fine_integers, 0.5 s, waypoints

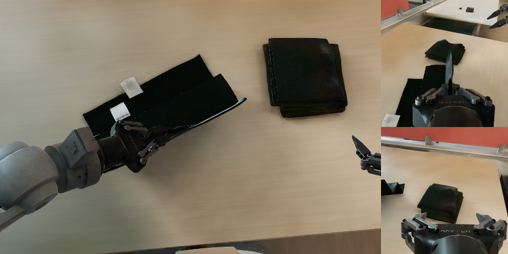R 298 -350 180, 79 19 -58, 24 -97 1, 102. L 321 30 180, 34 -74 -57, -91 -41 -1, 9. Camera 91 17 1017, 27 -2 -96, -9 -100 0
29798,-34969,18032,-26887,-3411,-13841,10180,32114,3040,17984,20287,-13179,10623,850

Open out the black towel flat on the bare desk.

29798,-34969,18032,-26887,-3411,-13841,10180,27296,889,12756,20244,-13096,10447,0
